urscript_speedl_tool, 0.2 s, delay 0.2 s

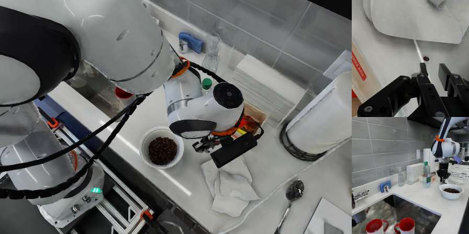R 121 773 267, 0 100 -1, -87 0 -50, 22. Camera 822, 1 90 45, 100 -1 0

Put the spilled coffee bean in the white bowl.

speedl(in_tool([0.001, 0.003, 0.018, 0.00, 0.00, 0.00]), a=5)
rq_move(191)
